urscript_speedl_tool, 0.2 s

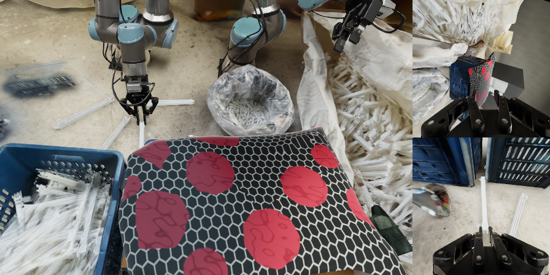R -187 790 575, 4 89 -46, -100 0 -9, 18. L 379 419 569, -38 36 -85, 17 -88 -45, 49. Camera 842, 5 84 54, 100 -6 0

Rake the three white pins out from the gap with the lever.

speedl(in_tool([0.036, -0.021, 0.027, -0.06, 0.04, 0.10]), a=5) # right
rq_move(255) # right
speedl(in_tool([0.000, 0.000, 0.000, 0.00, 0.00, 0.00]), a=5) # left
rq_move(114) # left
